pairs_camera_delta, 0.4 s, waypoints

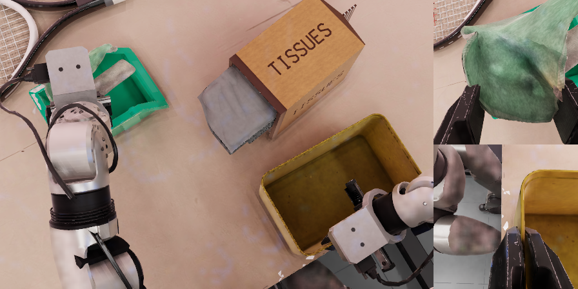R 157 137 751, -58 46 67, -50 -85 15, 3. L -193 -58 740, -30 -32 90, 95 -19 25, 47. Camera 840, 0 -25 -97

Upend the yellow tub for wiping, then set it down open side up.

R: position x=+1 y=+1 z=+1 rotation rx=-0.9 ry=+0.5 rz=+0.5 grip=+33 | L: position x=+0 y=+2 z=+10 rotation rx=+0.5 ry=+1.1 rz=-0.3 grip=-36
